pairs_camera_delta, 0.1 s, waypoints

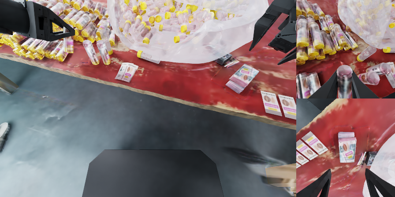R 261 -101 259, 10 43 90, -68 -63 37, 58. L -220 -186 329, 48 -21 85, 86 33 -40, 20. Base. Camera 274, 1 -51 -86

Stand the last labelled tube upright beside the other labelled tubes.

R: position x=+0 y=+0 z=+0 rotation rx=-0.4 ry=-0.1 rz=+0.1 grip=+1 | L: position x=+4 y=+2 z=-4 rotation rx=+7.2 ry=+4.6 rz=+0.9 grip=-20 | base forward=+0 left=+0 turn_left=+0.0
